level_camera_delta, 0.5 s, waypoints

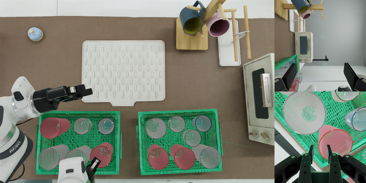R -156 716 -211, 5 100 6, 57 -8 82, 31. L -146 577 69, 97 0 25, 0 -100 0, 88. Camera 879, 2 99 11, 100 -2 0

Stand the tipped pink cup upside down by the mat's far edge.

R501542502500500501469 L500500500499500502500
